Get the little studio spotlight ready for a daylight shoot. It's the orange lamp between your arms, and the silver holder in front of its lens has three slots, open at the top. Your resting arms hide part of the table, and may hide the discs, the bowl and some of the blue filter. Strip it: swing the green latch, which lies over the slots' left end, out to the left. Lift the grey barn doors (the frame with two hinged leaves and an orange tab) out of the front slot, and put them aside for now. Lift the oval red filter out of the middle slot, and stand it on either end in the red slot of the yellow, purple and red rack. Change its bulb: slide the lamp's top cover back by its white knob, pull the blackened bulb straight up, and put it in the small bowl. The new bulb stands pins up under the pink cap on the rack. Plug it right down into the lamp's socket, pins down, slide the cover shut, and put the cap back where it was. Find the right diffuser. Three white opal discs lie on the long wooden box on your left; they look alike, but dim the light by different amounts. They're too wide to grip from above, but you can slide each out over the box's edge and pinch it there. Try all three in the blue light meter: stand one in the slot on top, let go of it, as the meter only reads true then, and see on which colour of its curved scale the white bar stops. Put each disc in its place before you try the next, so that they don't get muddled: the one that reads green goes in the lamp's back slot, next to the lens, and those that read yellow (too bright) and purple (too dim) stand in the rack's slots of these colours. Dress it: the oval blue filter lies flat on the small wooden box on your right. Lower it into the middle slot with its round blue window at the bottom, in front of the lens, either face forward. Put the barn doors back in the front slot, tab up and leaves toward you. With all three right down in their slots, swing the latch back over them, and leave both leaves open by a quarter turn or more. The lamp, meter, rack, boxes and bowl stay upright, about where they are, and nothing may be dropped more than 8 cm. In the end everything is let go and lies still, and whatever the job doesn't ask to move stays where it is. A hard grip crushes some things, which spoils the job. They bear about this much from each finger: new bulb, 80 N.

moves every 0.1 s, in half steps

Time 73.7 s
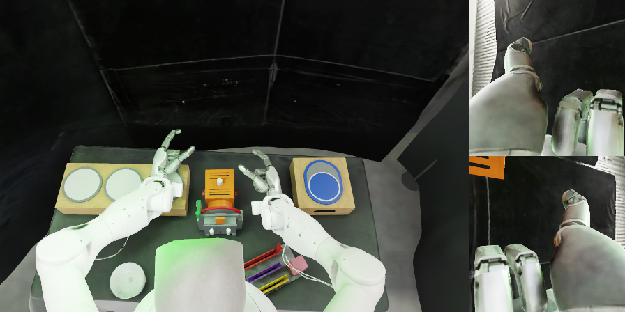C562 R515766378415492552458452423095e584728275 L464752388584487553455537581096e397720287

L503496500501502502500e498496501
L510486497506508508500e498488504
L519474495511518514500e495474509
L524466491515526521500e493462513
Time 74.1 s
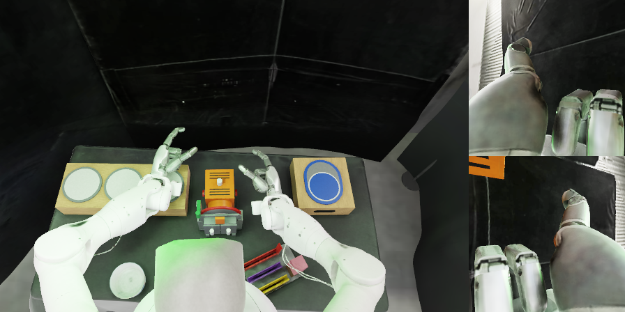C562 R515766378415492552458452423095e584728275 L467749387590491543460528587096e396716288

L526460487518532532500e490450516
L522464482520536540500e489438514
L511470478519538546500e487430513
L493482475519538555500e485424507
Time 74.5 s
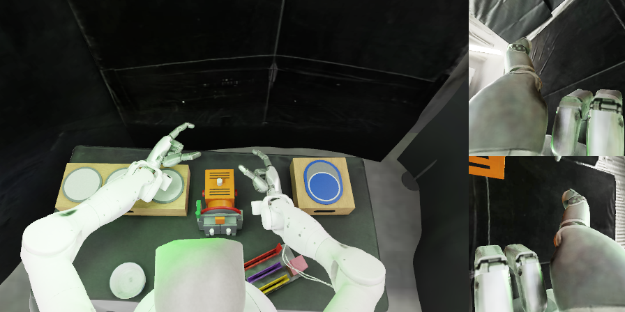C562 R515766378415492552458452423095e584728275 L471743383597518517482506598096e394703291

L470494473515538563500e483418501
L441504475510534569500e482414494
L408508479507528572500e480412485
L374512481502522576500e480414478
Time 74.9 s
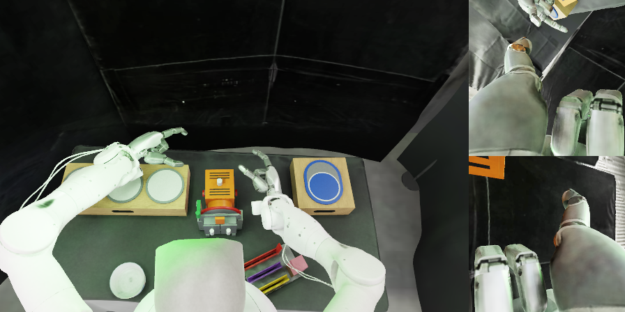C562 R515766378415492552458452423095e584728275 L455745377576564497507497600096e390685289

L342508484499514578500e479416468
L318500483496506578500e480420462
L299490478494498575500e479428455
L288478471491492572500e478436451
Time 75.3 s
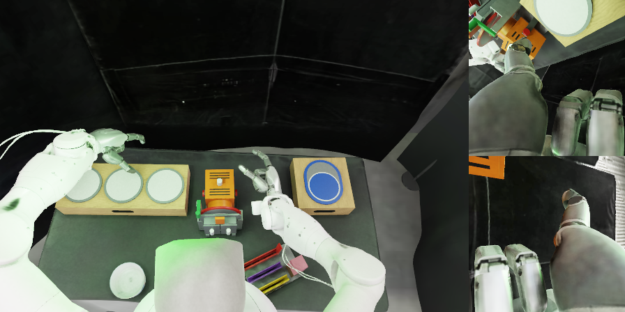C562 R515766378415492552458452423095e584728275 L415745372528595490509508599096e386669281

L288466461490486567500e480444450
L296458452488482561500e481452448
L312454446489480553500e484462451
L335454443490480544500e485470456
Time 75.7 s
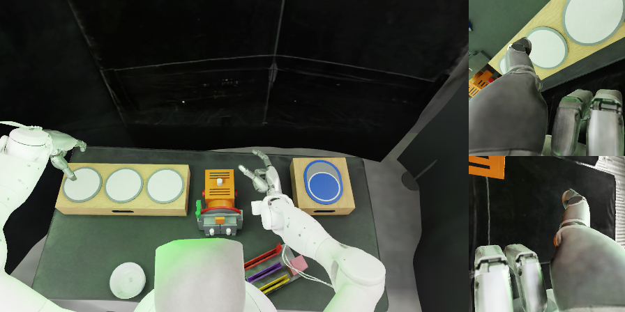C562 R515766378415492552458452423095e584728275 L373736361487597482491517598096e382660270

L361458443489482537500e486478460
L390464450493484529500e489484468
L421472463496488521500e493488475
L457482478497494513500e497494487
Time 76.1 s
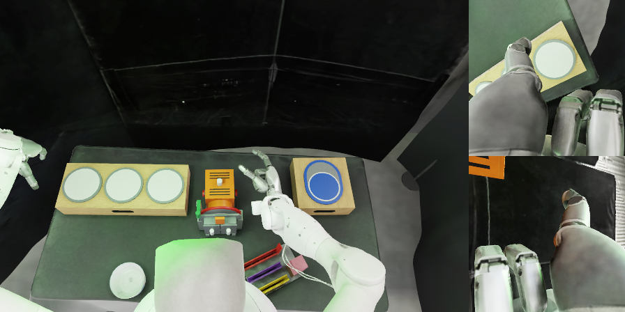C562 R515766378415492552458452423095e584728275 L353730351470592474478519595096e380657264

L487494493e499498496
hold
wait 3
R496496501502498499500e500498503
R483482501508492494500e498490510
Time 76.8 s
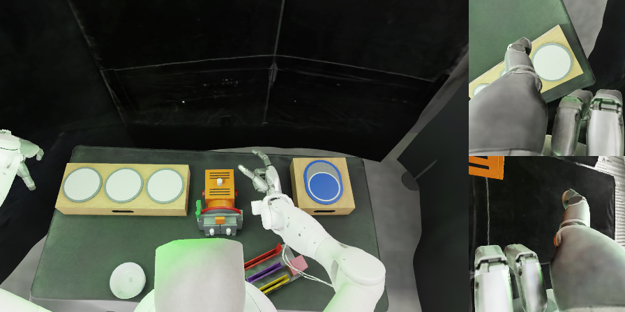C562 R515766378415492552458452423095e584728276 L352729351469591474477519595096e380656264

R467464501516482487500e497478518
R454450501520472481500e496466527
R445440496527466473500e494454531
R441436491532460466500e492444535
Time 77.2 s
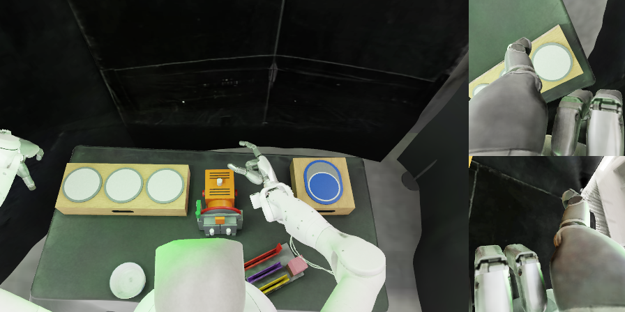C562 R504755377405501530471474408095e582719282 L352729351469591474477519595096e380656264

R442438485534454459500e491432536
R452446482535452451500e489420534
R469456481533452442500e490410532
R493464482532454435500e489402524
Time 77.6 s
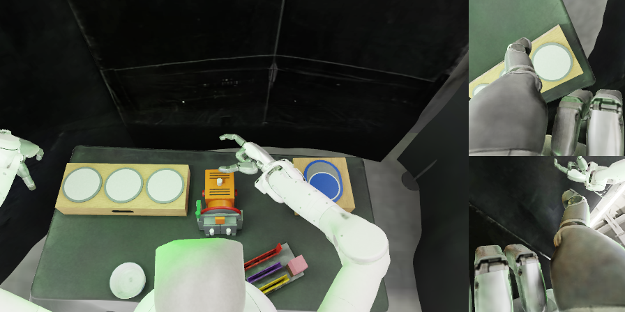C562 R497745373407536499503504400095e580702288 L352729351469591474477519595096e380656264

R524472491532458428500e489396514
R555474501529464422500e487392506
R590470512527472416500e488388494
R624458523523482414500e489388483
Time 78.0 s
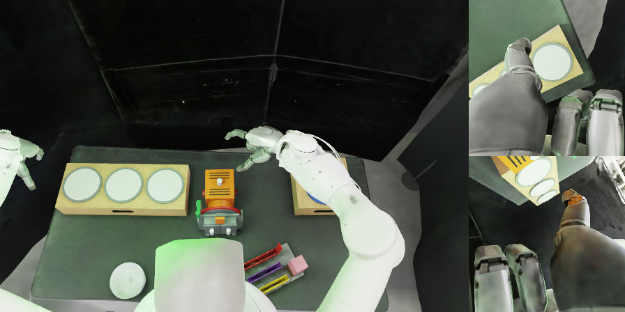C562 R512739374446583492533512406095e578679289 L352729351469591474477519595096e380656264

R652440529520492414500e489392473
R672418531519502415500e488398463
R684396526518510421500e489406458
R685378515516516428500e489414452
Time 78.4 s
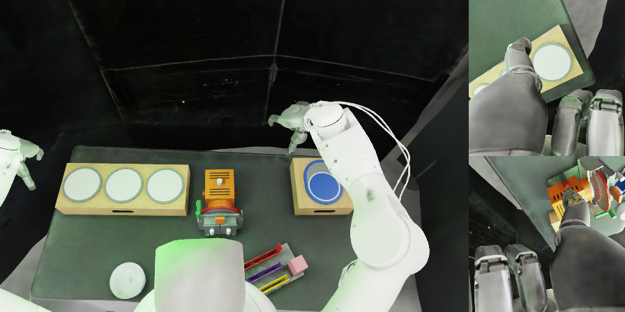C562 R550720380504600504535502406095e575659281 L352729351469591474477519595096e380656264

R679368502514522435500e488424450
R663368489513524443500e491436451
R640376479512524451500e493448454
R611394475509522464500e494460461
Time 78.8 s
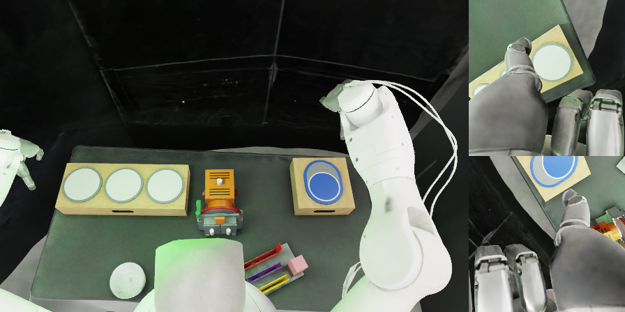C562 R580696377541591508520500402095e573647272 L352729351469591474477519595096e380656264

R579420477507518474500e494472471
R546454483503510485500e496484483
R516484495502504496500e499494493
R504498499
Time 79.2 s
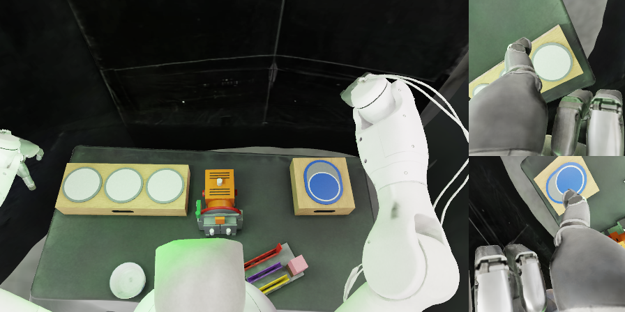C562 R591685374553585507512501401095e573643268 L352729351469591474477519595096e380656264

R500500500
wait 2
L512500508502502499500e503498503
L550504527507510497500e509494508
L602508549514520491500e518486516
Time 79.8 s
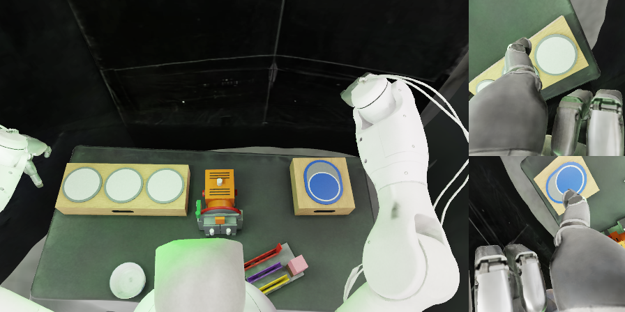C562 R591685374553585507512501401095e573643268 L360730355470593479482516597096e382655265

L651510563520526486500e527482524
L694516561525530480500e535478528
L726522546525530474500e544476532
L745526520522526470500e549476535
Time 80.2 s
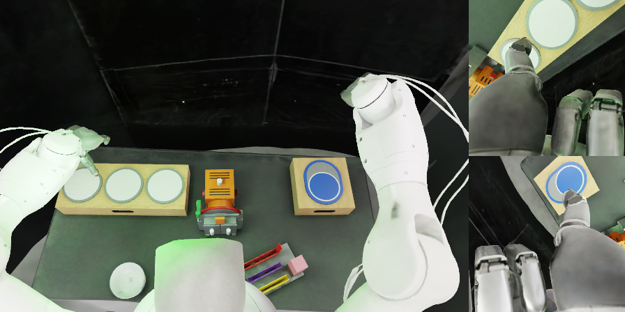C562 R591685374553585507512501401095e573643268 L403734366485599501504499600096e389651271

L753532488516520466500e553478537
L742538455509512464500e557482536
L717542427502504465500e559484535
L683544405498496468500e558488533
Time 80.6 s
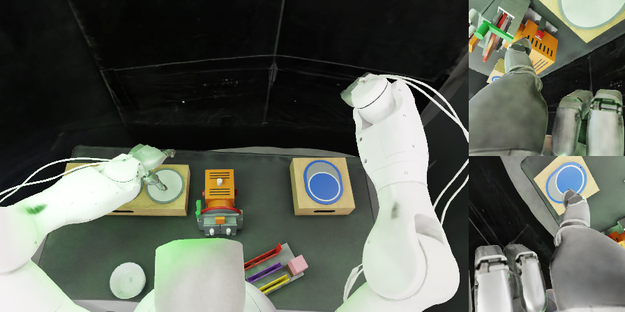C562 R591685374553585507512501401095e573643268 L452743355513599508508491599096e401647278

L646546394493490475500e554492528
L609544396488488482500e551494525
L576538407487488487500e542496520
L547528428489490493500e531498513
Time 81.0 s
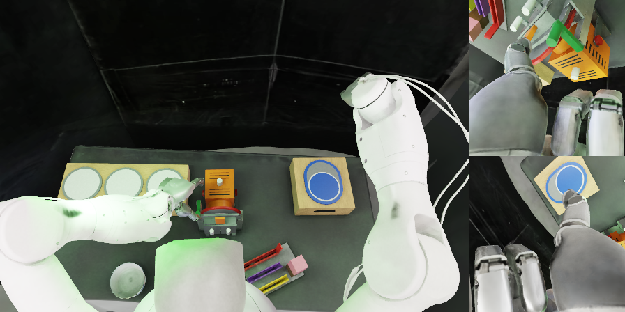C562 R591685374553585507512501401095e573643268 L473751334525597502499499600096e410646283

L523516455493494498500e519500508
L507506484e507500502
hold
hold
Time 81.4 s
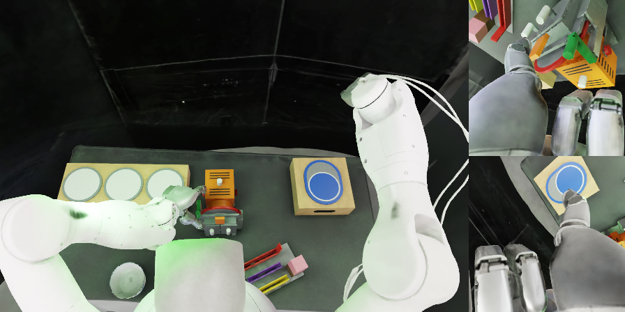C562 R591685374553585507512501401095e573643268 L475752330525597500497501600096e412646284

hold
hold
L500502500502500499479
L500506500502500499479
L502508499500502500472
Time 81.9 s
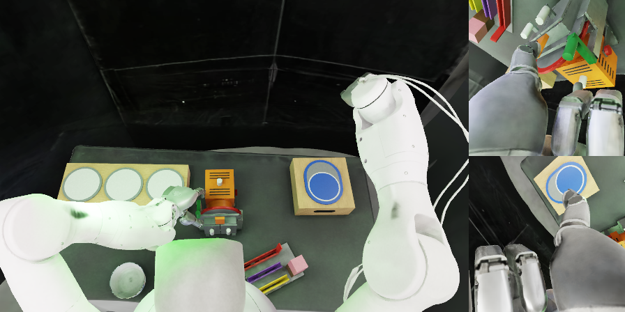C562 R591685374553585507512501401095e573643268 L475753330526597500497500600068e413647284

L500508500500500500482e525492503
L500508500500500500473e530488502
L500506500500502500481
L500512500500500500493
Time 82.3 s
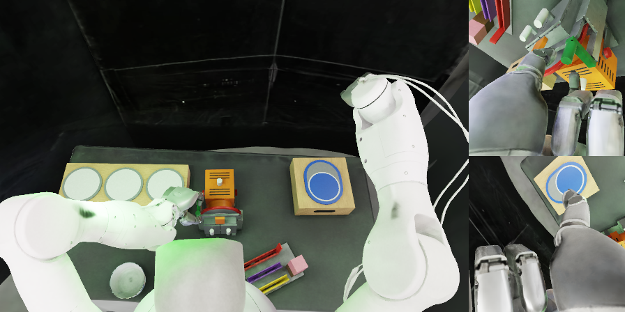C562 R591685374553585507512501401095e573643268 L475755330526597500497501600033e416646285

L499518498
L499520498
L499520498e524504511
L499512498500500500466e522498505
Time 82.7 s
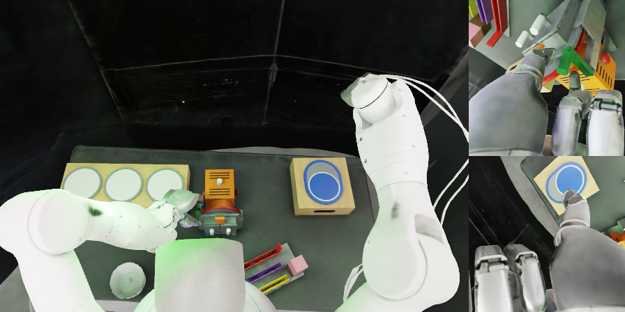C562 R591685374553585507512501401095e573643268 L475759330525597500497501600023e419647287

L502502499500502500466
L501500502500500500490
L501500502500500500490
L500500500502500499490
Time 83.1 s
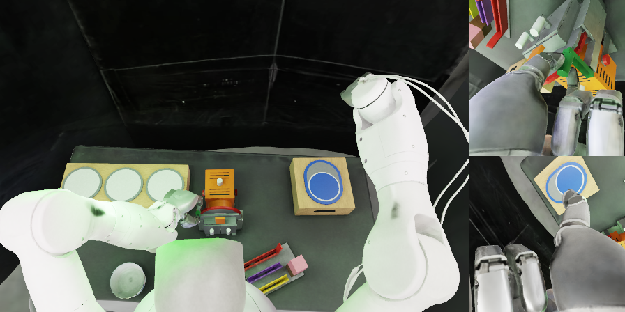C562 R591685374553585507512501401095e573643268 L475759330525597500497501600012e420647287

L493500501
L484500503
L480500504
L478500505
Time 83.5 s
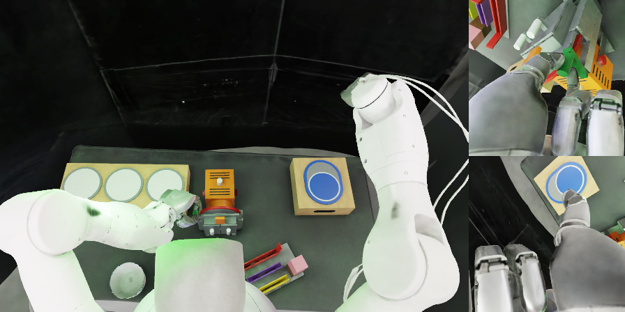C562 R591685374553585507512501401095e573643268 L472759330526597500498501600012e418647287

L479500506
L481500508
L482500510
L483500511
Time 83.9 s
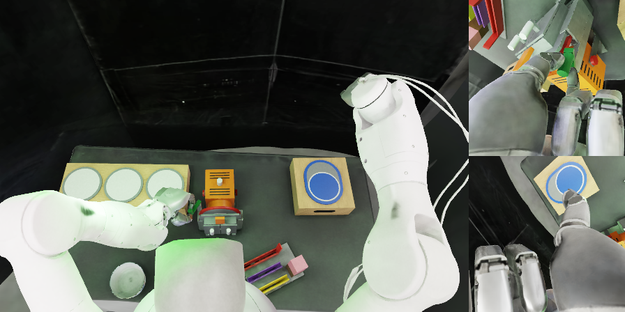C562 R591685374553585507512501401095e573643268 L468759332526597500497501600012e416647286

L489500509
L492500509
L490500510
L492500509
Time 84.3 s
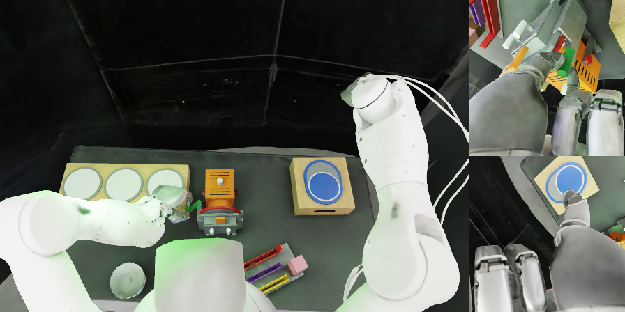C562 R591685374553585507512501401095e573643268 L466759334526597500497501600012e415647286

L493500508
L493500508
L493500508
L495500507
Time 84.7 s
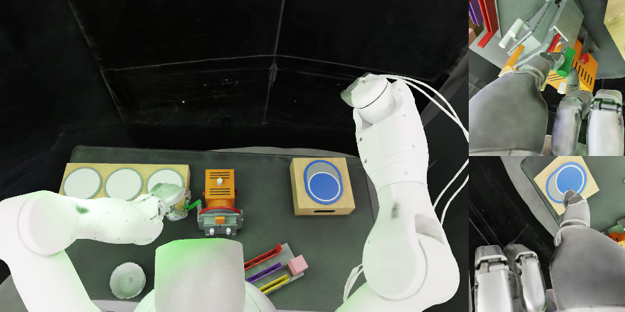C562 R591685374553585507512501401095e573643268 L465759335526597500497501600012e414648286

L496500508
L496500508
L497500505
L498500504
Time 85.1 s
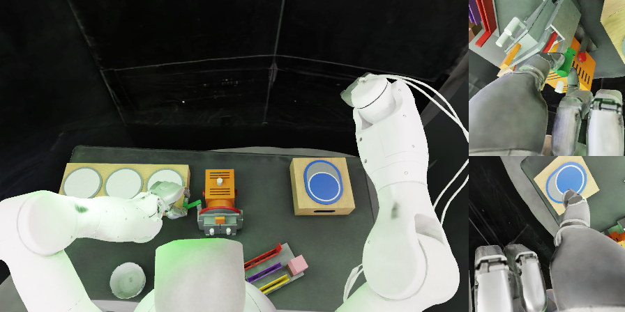C562 R591685374553585507512501401095e573643268 L464759337526597500497501600012e414648286

L498500507
L498500507
L498500504
L498500504
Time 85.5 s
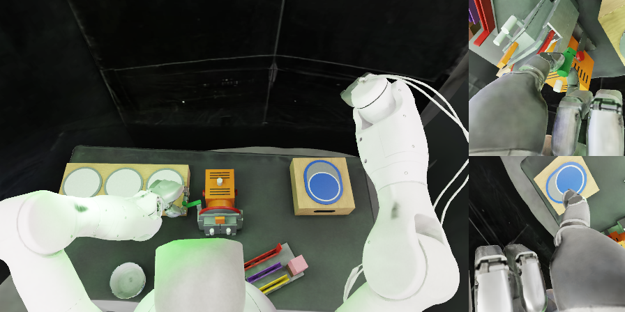C562 R591685374553585507512501401095e573643268 L464759338526597500497501600012e413648286

L498500507
L498500507
L498500507
L499500506
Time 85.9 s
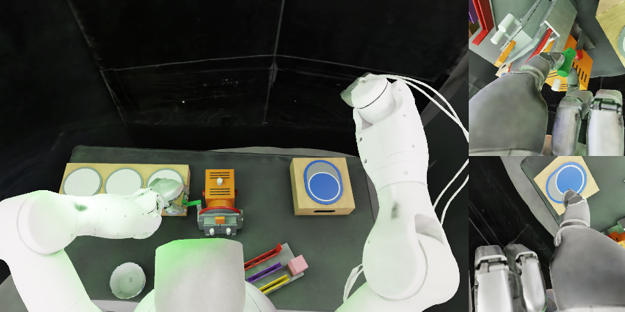C562 R591685374553585507512501401095e573643268 L463759339526597500497501600012e413648286

hold
hold
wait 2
L500500500500500500522
L500500500500500500522
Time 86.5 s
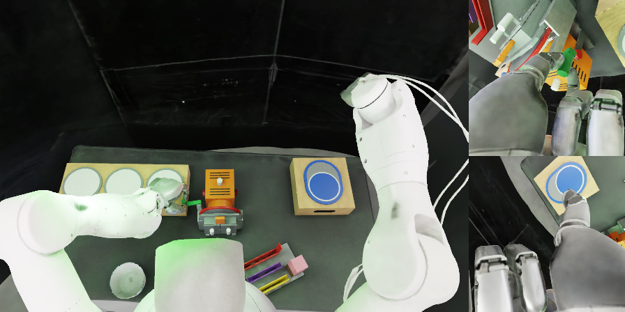C562 R591685374553585507512501401095e573643268 L463759340526597500497501600020e413649286

L500500500500500500516
hold
hold
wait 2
L500488500
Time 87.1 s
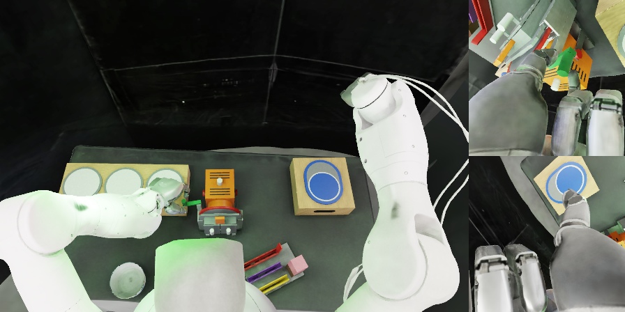C562 R591685374553585507512501401095e573643268 L463759340526597500497501600029e413648286

L500476500
L500470500
L500470500
L501474502
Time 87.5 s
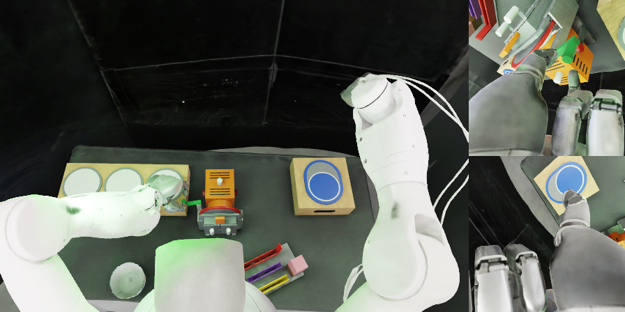C562 R591685374553585507512501401095e573643268 L463753340526597500497501600029e412645283

L501486502
hold
hold
hold
R490522503497496503500e505506503
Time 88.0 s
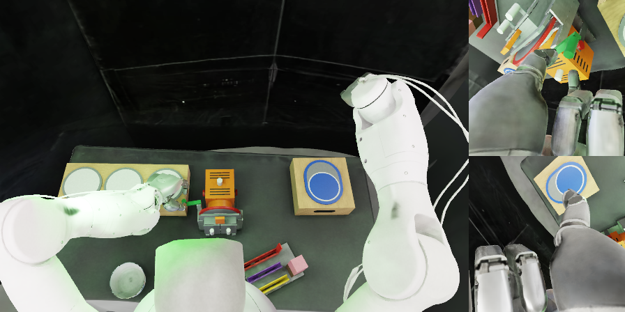C562 R590686374552585507512501401095e574644269 L463752340526597500497501600029e412644282

R459582510493484513500e517524515
R418656510489474527500e536546525
R375704496484466541500e549570532
R340720468484464554500e558590530
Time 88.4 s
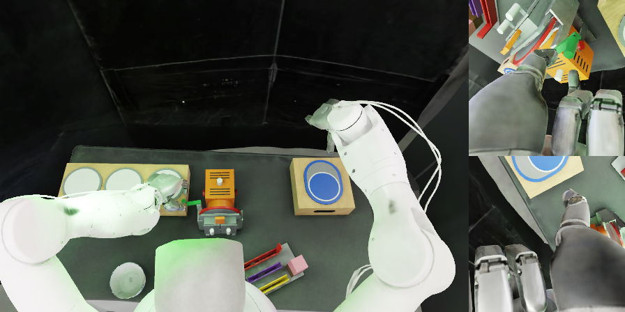C562 R569720374529595508533498406095e581655274 L463752340526597500497501600029e412644282

R316704438489468566500e565602520
R308664416492476573500e565610507
R320610402495486576500e561608492
R345560401497496572500e556600477
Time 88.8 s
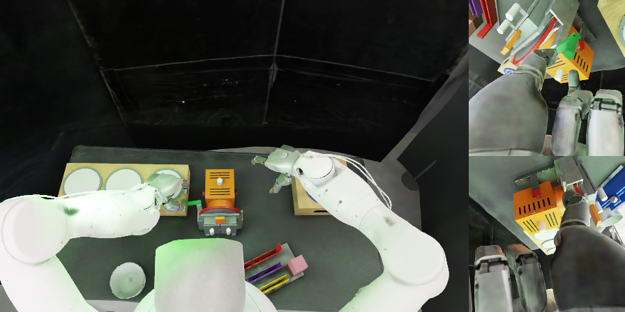C562 R529751356474597505545516412095e594676274 L463752340526597500497501600029e412644282

R379518415499504565500e547588469
R413492431500508554500e538568464
R447482450499508540500e526548469
R473486473500506523500e516528479
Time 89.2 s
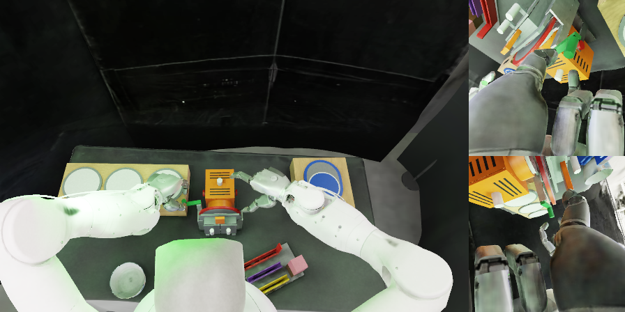C562 R512750343443582506532530410095e601689268 L463752340526597500497501600029e412644282

R492494491501504507500e507510492
hold
hold
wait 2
R487508493499502506500e500510503
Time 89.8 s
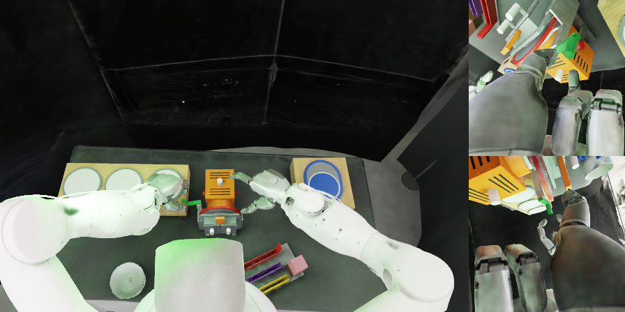C562 R511750342441580507530531410095e602692267 L463752340526597500497501600029e412644282

R455524473500510516500e498532504
R424532448497518528500e495556504
R419526432492524538500e496568498
R434514435489526537500e496562495
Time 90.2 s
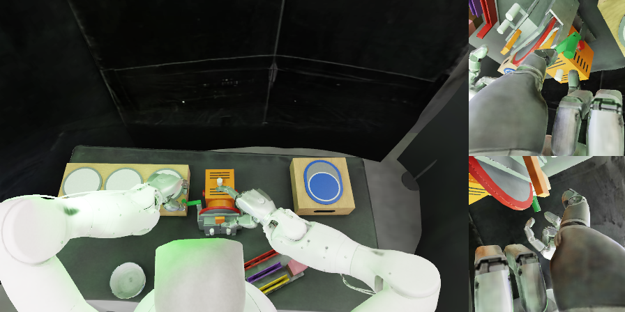C562 R497755331426566515510532406095e601701268 L463752340526597500497501600029e412644282

R461504455490518526500e498542494
R485500481495508509500e497518497
R497500497
hold
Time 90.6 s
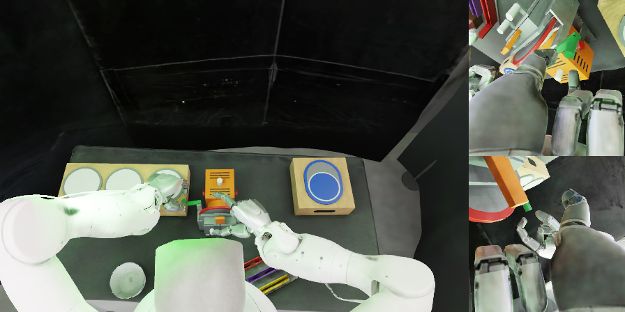C562 R493755327423561517502529404095e601706267 L463752340526597500497501600029e412644282

hold
hold
R500502500500500500482
R500504500500500500482
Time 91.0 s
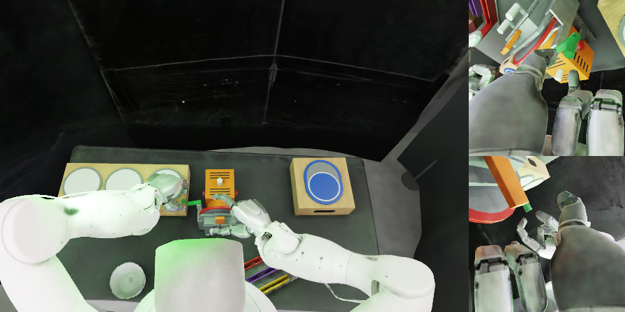C562 R493755327423561517502529404081e601706267 L463752340526597500497501600029e412644282

R500506500500500500474
R500508500500500500483
R500508500500500500475
R499506498500500500483
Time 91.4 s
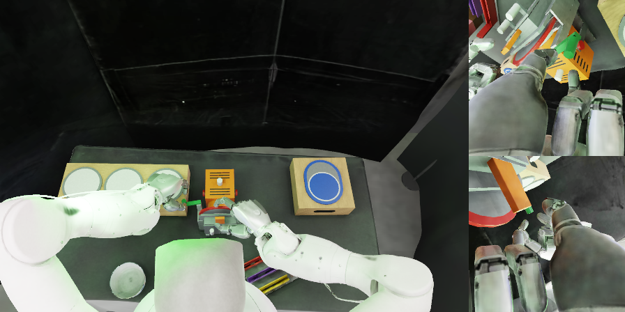C562 R493757328423561517501529404043e600707267 L463752340526597500497501600029e412644282

R499506498500500500475
R500506500500502500483
R502514499500502500494
R502522499
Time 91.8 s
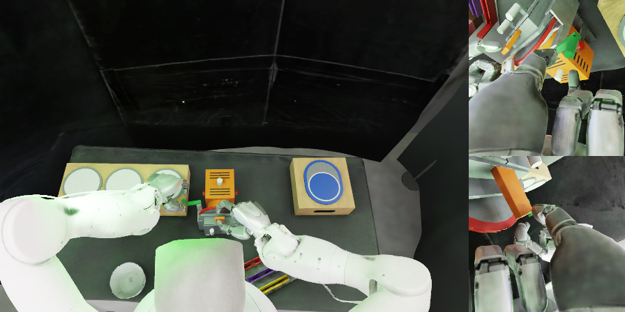C562 R493758327423561518501529404020e600707268 L463752340526597500497501600029e412644282

R500524500
R499522498
R500512497500498500479
R499504498500498500479
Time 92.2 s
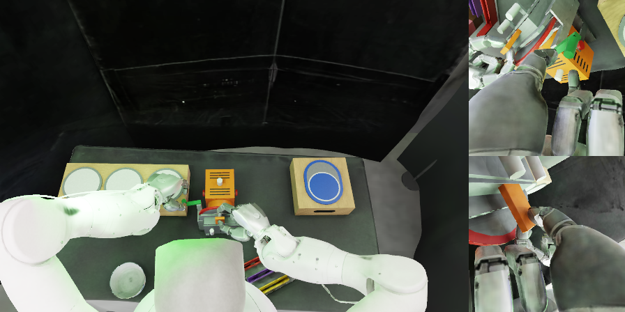C562 R493762327423561518501529404009e599709268 L463752340526597500497501600029e412644282

R500502500500500500494
R501502502500502500494
R501500502500502500494
R501488502
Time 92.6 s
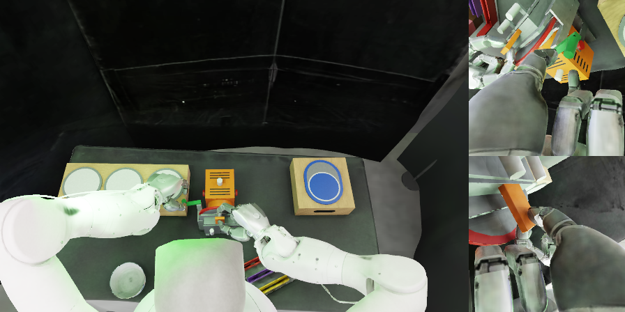C562 R493762327423561518501529404009e599709268 L463752340526597500497501600029e412644282

R500478500
R500470500
R498466501
R500466503
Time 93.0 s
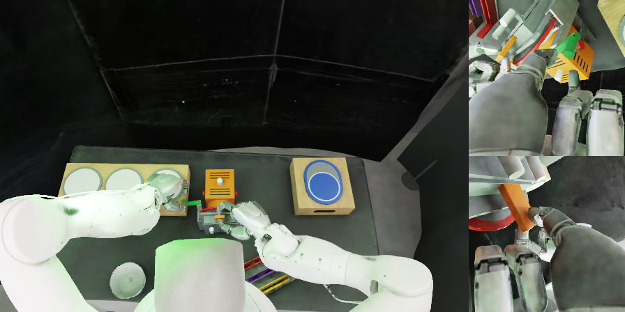C562 R493757327423561517501529404009e601707267 L463752340526597500497501600029e412644282

R500468503e508496488
R501478502
R501480502
R501472502
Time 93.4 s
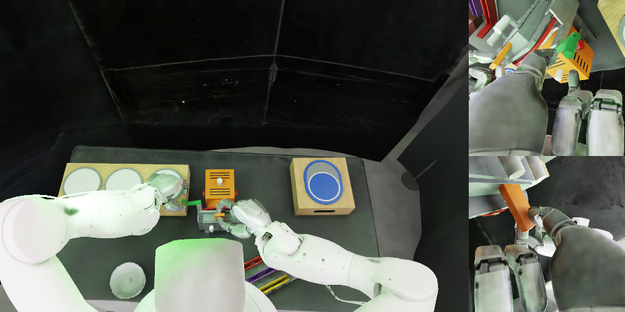C562 R493753327423561517501529404009e602706266 L463752340526597500497501600029e412644282

R500468503
R500468503
R501468502
R503468503
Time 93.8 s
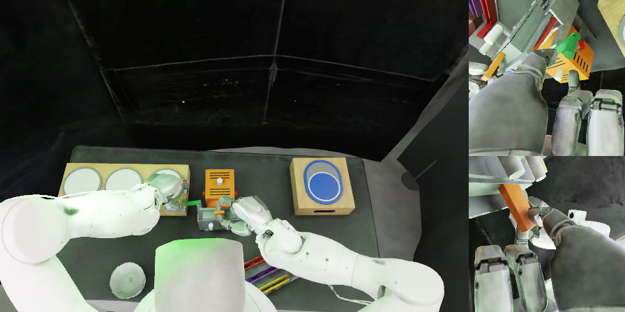C562 R493746327423561517501529404009e603704264 L463752340526597500497501600029e412644282

R501480504
R500478503
R500472500498500501494
R500468500
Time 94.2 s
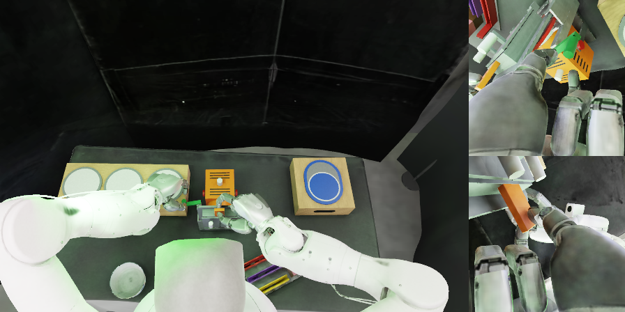C562 R493742327423561517501528404009e604702263 L463752340526597500497501600029e412644282

R500468500
R500470500497500500494
R500478500
R501482494487500500495
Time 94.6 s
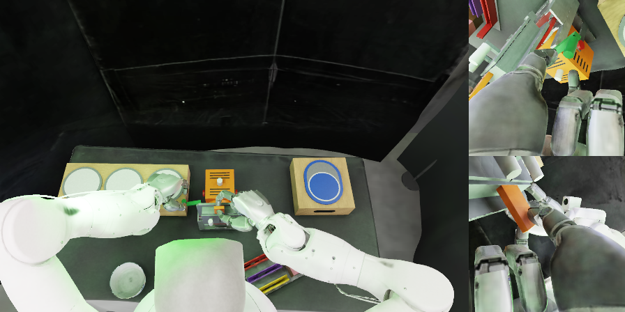C562 R493736326423562514502524403008e605700262 L463752340526597500497501600029e412644282

R501482489474502500495
R501488492484502500495
R500496497
hold
